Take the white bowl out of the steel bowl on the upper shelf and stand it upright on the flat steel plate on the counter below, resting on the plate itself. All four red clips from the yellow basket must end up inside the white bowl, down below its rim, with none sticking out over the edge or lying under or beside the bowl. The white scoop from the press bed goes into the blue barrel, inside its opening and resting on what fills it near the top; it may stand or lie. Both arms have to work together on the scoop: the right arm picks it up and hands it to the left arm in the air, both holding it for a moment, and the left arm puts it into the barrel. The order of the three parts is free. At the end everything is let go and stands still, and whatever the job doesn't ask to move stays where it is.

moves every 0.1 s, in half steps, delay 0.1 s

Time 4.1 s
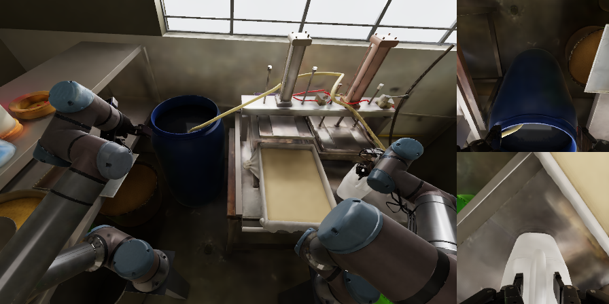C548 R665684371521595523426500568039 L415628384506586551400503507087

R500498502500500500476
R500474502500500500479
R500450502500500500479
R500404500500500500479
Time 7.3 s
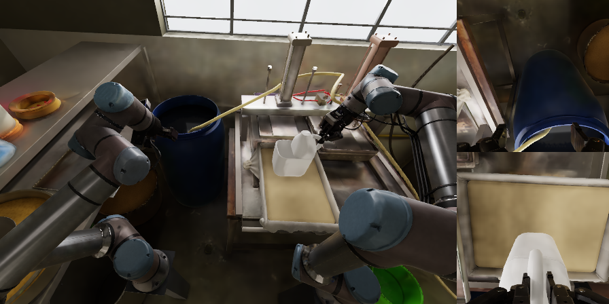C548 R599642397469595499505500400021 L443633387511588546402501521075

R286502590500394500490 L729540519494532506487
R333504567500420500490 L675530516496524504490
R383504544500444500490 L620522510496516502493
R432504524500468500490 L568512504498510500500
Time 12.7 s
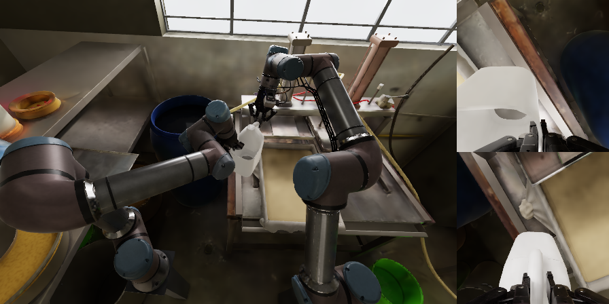C548 R537643419484595473587500450021 L510662402522591535416500554005

L498502500498500500495
L498500500498500500495
hold
hold
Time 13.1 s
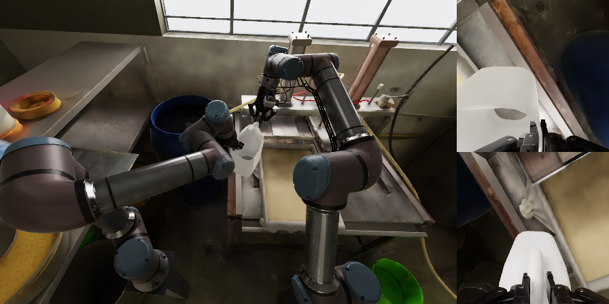C548 R537642419484595473587500450021 L510663402522591534416500554005

hold
hold
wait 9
R502498502500500500534
R502498502500500500534
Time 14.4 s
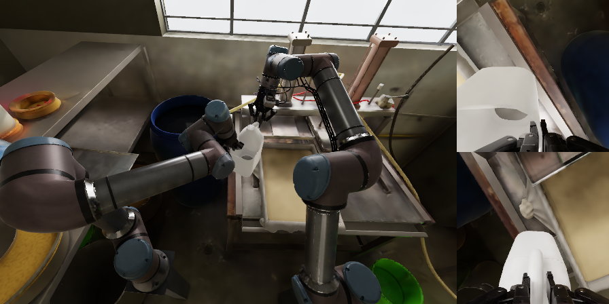C548 R537642419484595473587500450021 L510663402522591534416501554005

R502498502500500500534
R502498502502500500534
R504480506500500500524
R507460513500500498509
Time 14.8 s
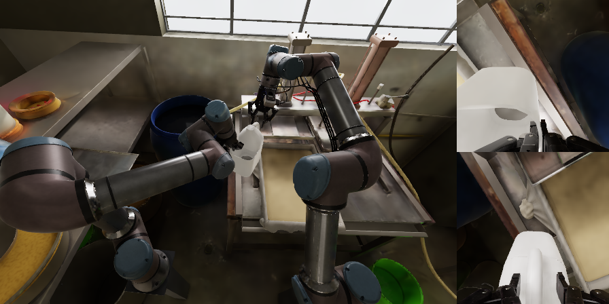C548 R537642419484595473587500450050 L510663402522592534416500554005

R527426514
R547398515
R593402494 L479496509502496500496
R630416471 L455492517
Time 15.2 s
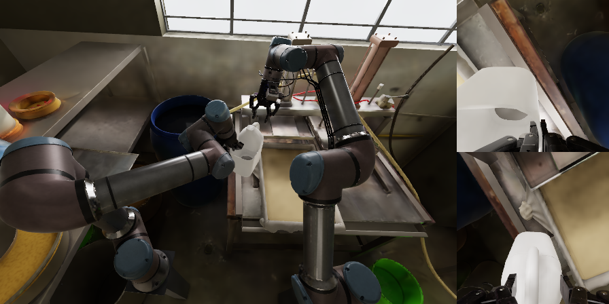C548 R539634421485595473587500450055 L510663402522592534416500553005

R662438449 L410486534502490500496
R679450432 L369482547500486500496
R679458428 L334480561500482500496
R673466429 L311476570500480500495
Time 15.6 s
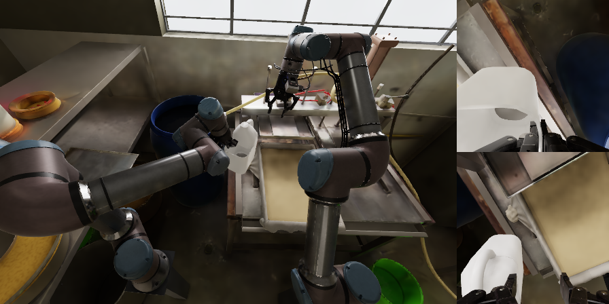C548 R557625416485595473587500450055 L501661406520591535414500550005

R644472439 L297474575500478500496
R618478450 L288474578500478500496
R578486465 L286474586500478500496
R550490477 L287474592500478500496
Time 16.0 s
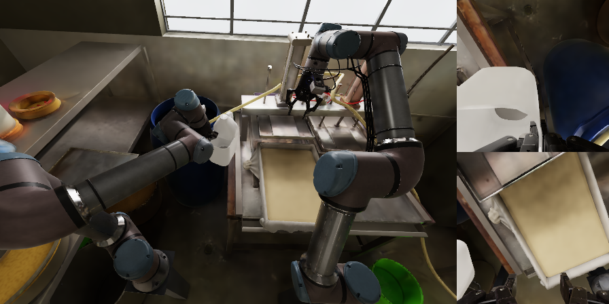C548 R576622409485595473587500450055 L477658415517591537410500543005

R527494488 L293476605500476500496
R513498493 L298480615500476500496
R506498496 L307484628500474500496
L315488638500474500496
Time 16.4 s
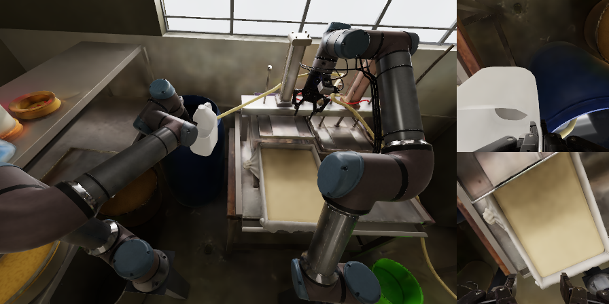C548 R580621407485595473587500450055 L453655427513591538406500534005

L324492651500474500496
L333496661500474500496
L342498672500474500496
L350502679500474500496
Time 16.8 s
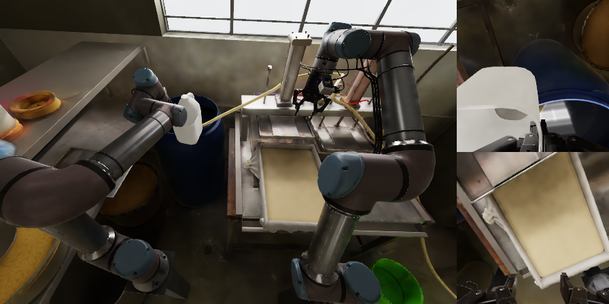C548 R580621407485595473587500450055 L434654443510591539403500524005

L365504690500476500496
L381506699500480500496
L404510708500484500496
L426512716500488500496
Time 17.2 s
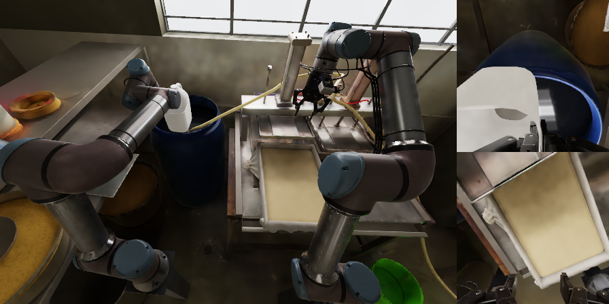C548 R580621407485595473587500450055 L417654465505591540401500514005

L451518721500492500496
L469524724
L482562705
L490600684
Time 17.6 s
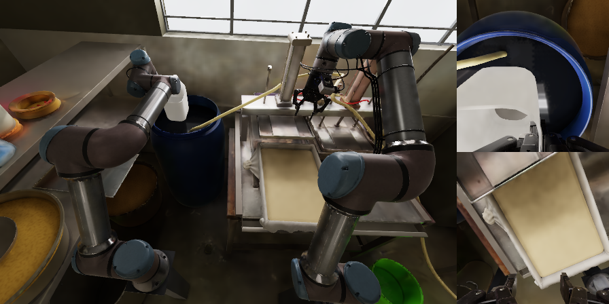C548 R580621407485595473587500450055 L409655491503591541400500509005

L493646632
L496680586
L497680550
L498670524
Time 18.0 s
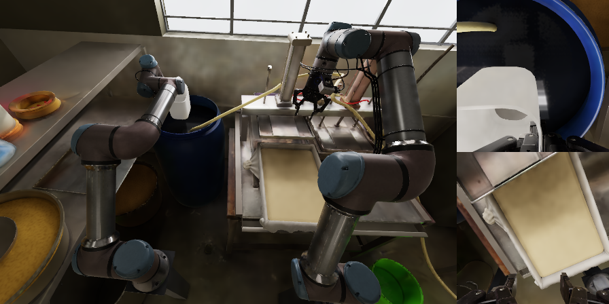C548 R580620407485595473587500450055 L408670513503591540400500509005

L499640510
L500610504
L498586500
L498572500
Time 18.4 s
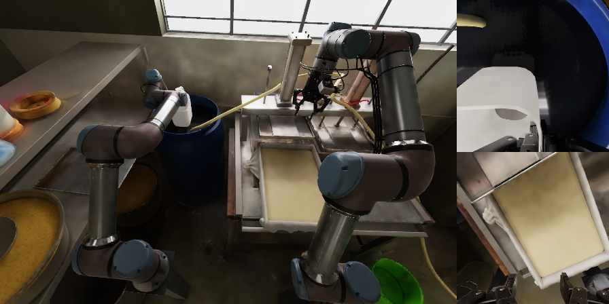C548 R580621407485595473587500450055 L408687515503591541400500509005

L498552498498500500536
L498536500498500500536
L500522500500500500536
L500514500500500500536
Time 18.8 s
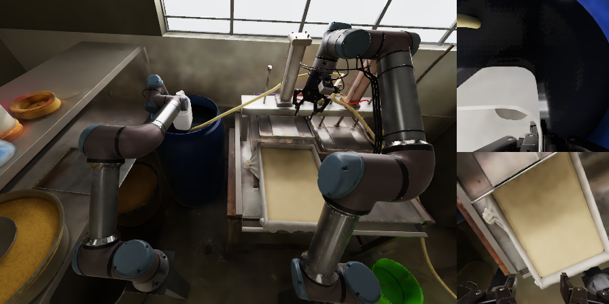C548 R580621407485595473587500450055 L407693515503591540400500509005

L500510500500500500530
L500508498500500500513
L500506498
hold
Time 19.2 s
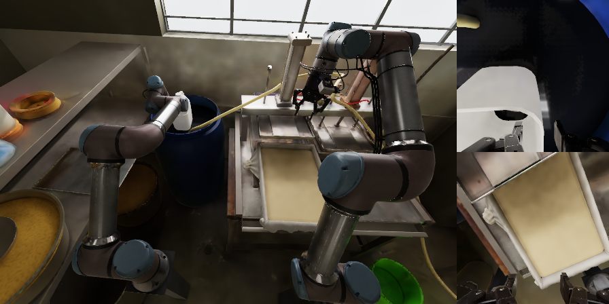C548 R580621407485595473587500450055 L407695515503591540400500509041

hold
hold
hold
hold
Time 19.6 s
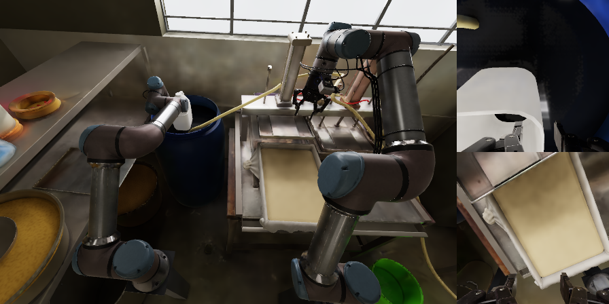C548 R580621407485595473587500450055 L407695515503591540400500509040

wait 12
L499478490
L497456480
L495414460
L494380439
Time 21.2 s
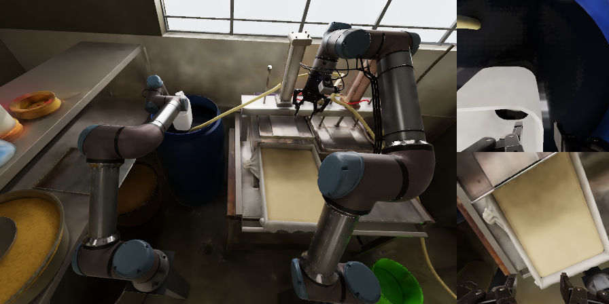C548 R580621407485595473587500450055 L407692514503591541400500509040

L488356411496496502500
L481340389494494504500
L473342364491490507500
L466350343489488509500
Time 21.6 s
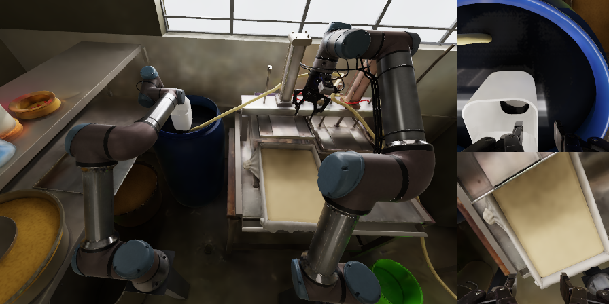C548 R580621407485595473587500450055 L406676505502592540400499508040

L463358329487484511500
L460366321487484513500
L458370317485482513500
L458372315485482513500
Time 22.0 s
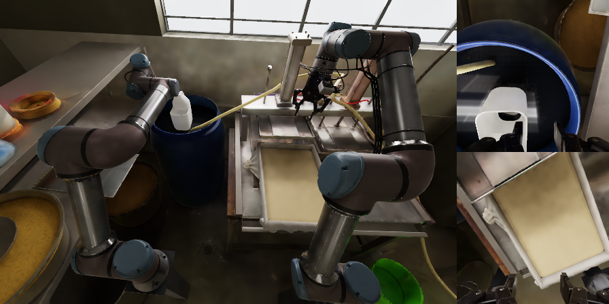C548 R580621407485595473587500450055 L402658485496593535400495502040

L456374313485482513500
L456374311485482515500
L454376311485482515500
L453378308485482515500
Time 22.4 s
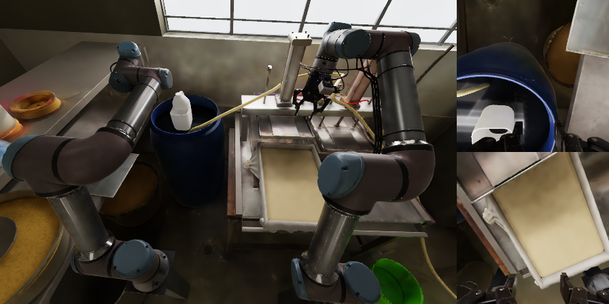C548 R580621407485595473587500450055 L396642463488595529401489495040

L451382308485480515500
L449384308485480515500
L447388306483480515500
L445390306483480515500
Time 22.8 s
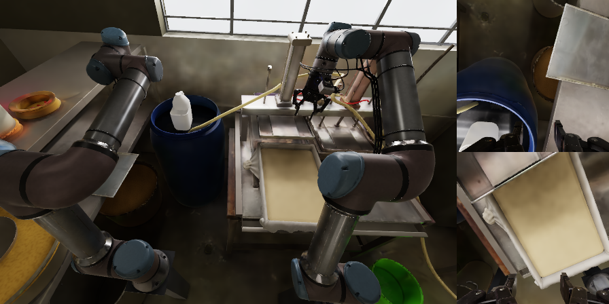C548 R580621407485595473587500450055 L390627440480596522402483488040

L443390304483480515500
L443392304485480515500
L441394302485480515500
L439398302485480515500
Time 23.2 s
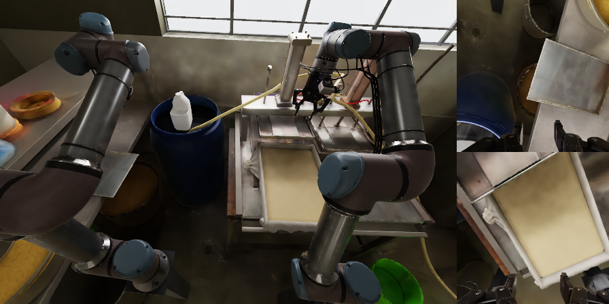C548 R580621407485595473587500450055 L384614416473595513405475481040

L437400299483480515500
L433404299483480515500
L431406297483480517500
L431406297483478517500
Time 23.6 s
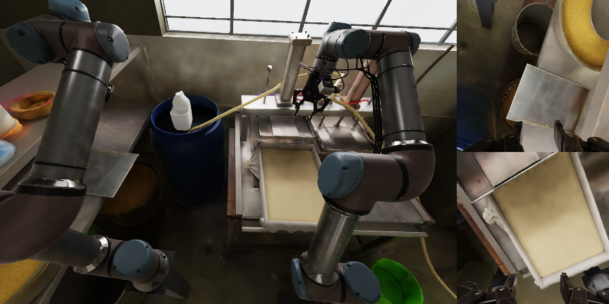C548 R580621407485595473587500450055 L376601392466594504409468475040

L429410297483480517500
L429412297485480515500
L427420295485480515500
L425426293485480513500
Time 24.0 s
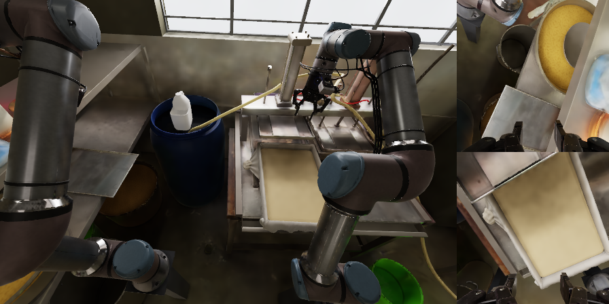C548 R580621407485595473587500450055 L368590368460591495413460470040

L424436291487482513500
L422442290487484513500
L418454288487486511500
L416462288489486511500
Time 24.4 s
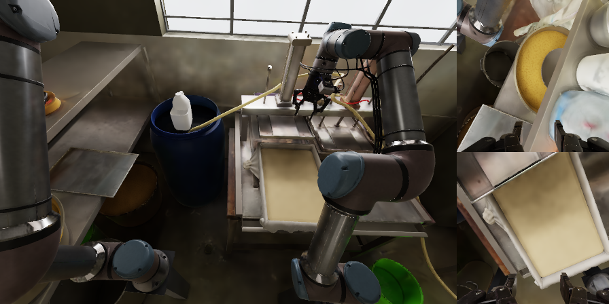C548 R580621407485595473587500450055 L358582343455589486418454466040

L414474288489488509500
L414484288491488507500
L412494288491490507500
L412500288494492506500
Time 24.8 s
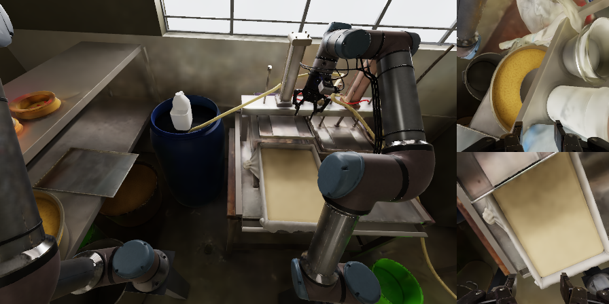C548 R580621407485595473587500450055 L348578317453586480422449464040

L415504298494492506500
L419508306494494506500
L431508337494494504500
L443506364496496504500
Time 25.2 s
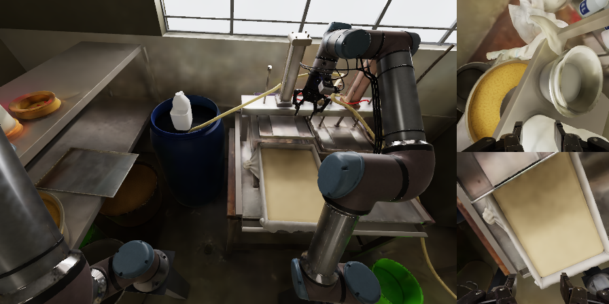C548 R580621407485595473587500450055 L337578293452585477424447462040

L462504407
L476504442
L486502469
L493502486
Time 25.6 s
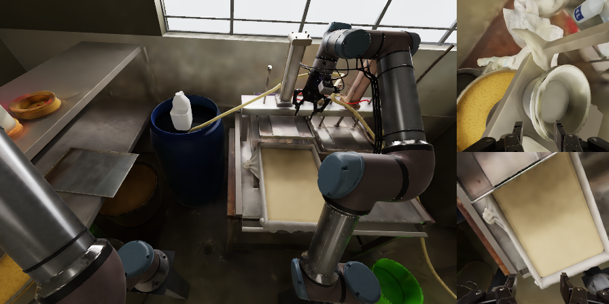C548 R580621407485595473587500450055 L332579280451584475426445462040

L496502494
hold
hold
hold
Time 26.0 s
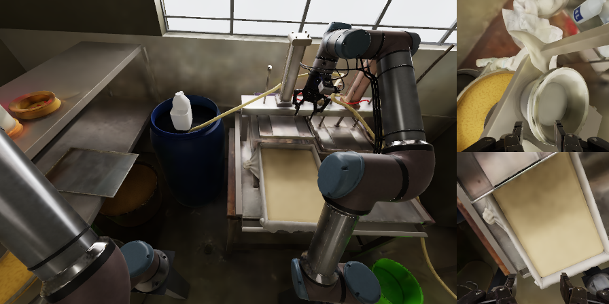C548 R580621407485595473587500450055 L331579278451583475426445462040

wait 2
L490516493
L483534485500500496500
L470560474502500494500
L460580463503500492500
L454588463502500494500
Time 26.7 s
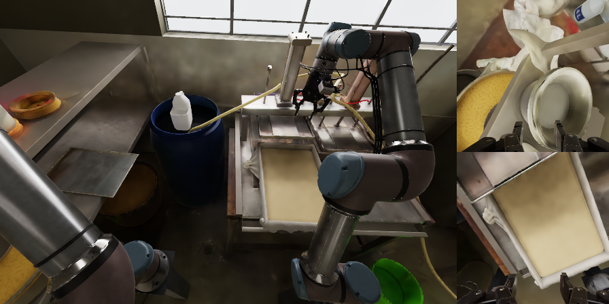C548 R580621407485595473587500450055 L330581278452584475425446462040

L454590465
L462574471
L469558480
L481538487
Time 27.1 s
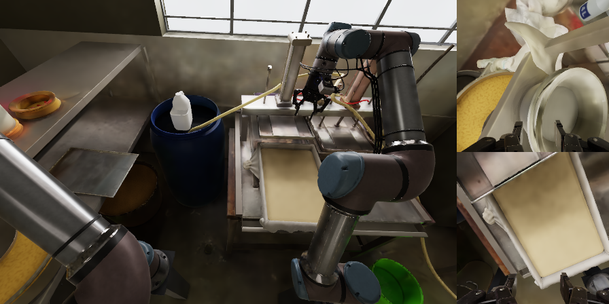C548 R580621407485595473587500450055 L324593273454585476424448461040

L489524491
L492514495500500500460
L496508496500500500460
L498504498500500500460
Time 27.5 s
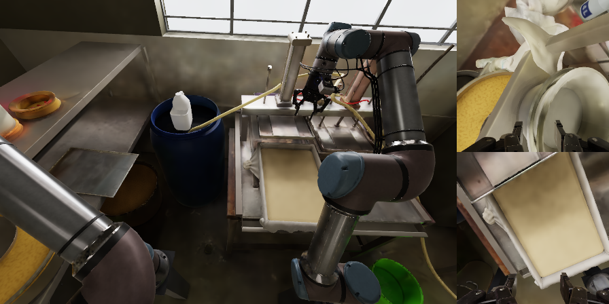C548 R580621407485595473587500450055 L322597272454585476424448461040

hold
L500500500500500500468
L500500500500500500483
L500500500500500500490
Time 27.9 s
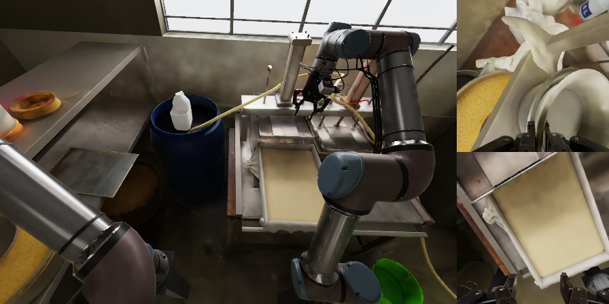C548 R580621407485595473587500450055 L322597272454585476424448461011

L500500500500500500490
L500474500500500500490
L500448500
L514414505500498500490
L527390510500494500490
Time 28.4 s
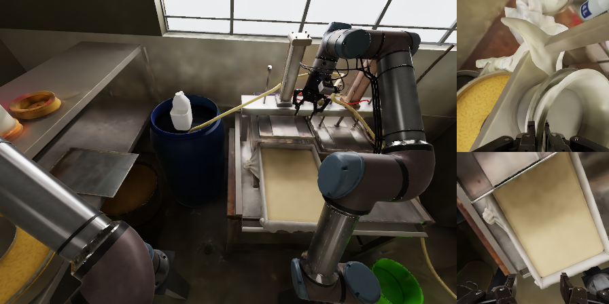C548 R580621407485595473587500450055 L322595272454586476424448461011

L561406524500488500490
L590428536500482500490
L613458550500476502490
L626478558500474502490
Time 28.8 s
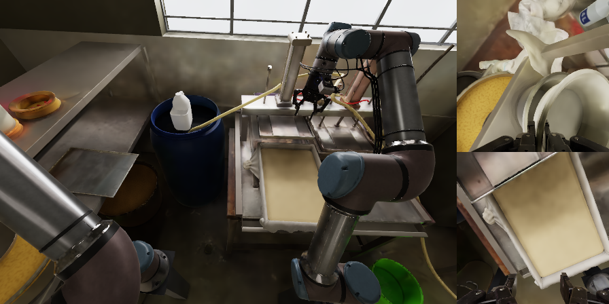C548 R580621407485595473587500450055 L328584275456586474425449458011

L629492575500472502490
L626502589500472502490
L619510612500472502490
L612518632498474502490
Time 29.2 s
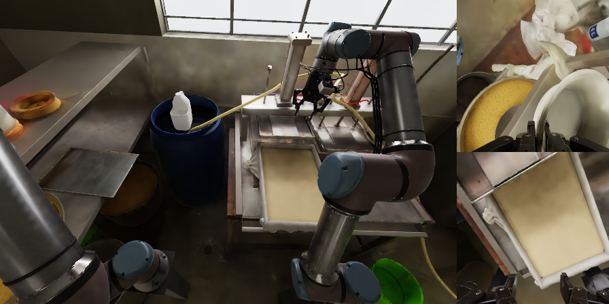C548 R580621407485595473587500450055 L343583284459586470430449449011

L602526649498474502490
L595532663498476502490
L587544670498478502490
L580556678498480502490
